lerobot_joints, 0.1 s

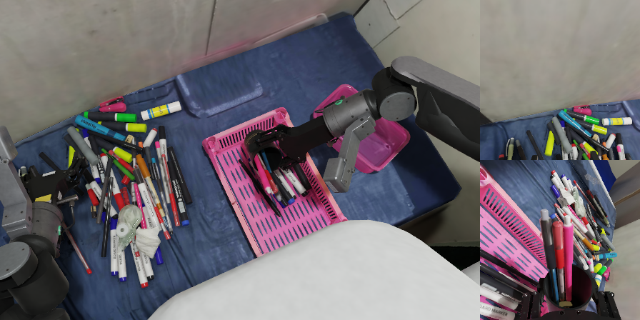R joints 1 57 -25 -97 -18 -44 38, 340 -144 133, 17 81 -56, 60 37 72, 57. L joints 8 17 3 -125 -25 61 7, 460 205 213, 78 -15 -61, -16 -99 3, 70. Camera 102 29 906, 31 -15 -94, -44 -90 0
{"right_j1.pos": 0.6, "right_j2.pos": 57.4, "right_j3.pos": -25.1, "right_j4.pos": -96.6, "right_j5.pos": -17.6, "right_j6.pos": -43.8, "right_j7.pos": 38.4, "right_grip.pos": 81, "left_j1.pos": 8.3, "left_j2.pos": 16.7, "left_j3.pos": 3.5, "left_j4.pos": -124.9, "left_j5.pos": -24.6, "left_j6.pos": 60.8, "left_j7.pos": 7.4, "left_grip.pos": 100}

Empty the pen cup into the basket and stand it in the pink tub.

{"right_j1.pos": -7.6, "right_j2.pos": 56.7, "right_j3.pos": -18.9, "right_j4.pos": -99.0, "right_j5.pos": -35.8, "right_j6.pos": -45.2, "right_j7.pos": 23.2, "right_grip.pos": 22, "left_j1.pos": 8.3, "left_j2.pos": 16.7, "left_j3.pos": 3.5, "left_j4.pos": -124.9, "left_j5.pos": -24.6, "left_j6.pos": 60.8, "left_j7.pos": 7.4, "left_grip.pos": 100}
